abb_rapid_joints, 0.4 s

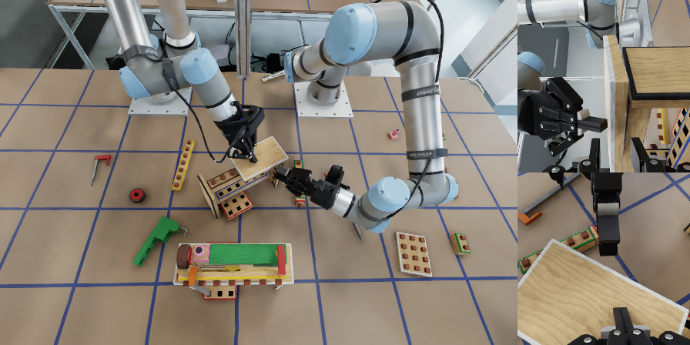R joints 111 -81 114 -147 -72 -36, 469 39 194, 24 41 -88, 88 -48 1, 0. L joints -80 -133 -80 -146 40 270, 507 120 174, -48 -88 0, -1 0 -100, 30. Camera 869 24 809, -50 5 -87, 2 100 4
T_ROB_R: MoveAbsJ [111.3,-81.3,114.3,-146.6,-72.5,-36.0], vmax, fine, tool0;
T_ROB_R: g_MoveTo 0.0;
T_ROB_L: MoveAbsJ [-79.7,-133.4,-80.3,-145.6,39.5,269.5], vmax, fine, tool0;
T_ROB_L: g_MoveTo 30.3;

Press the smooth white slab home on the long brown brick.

T_ROB_R: MoveAbsJ [111.2,-82.2,113.8,-145.0,-72.5,-36.1], vmax, fine, tool0;
T_ROB_L: g_MoveTo 29.5;
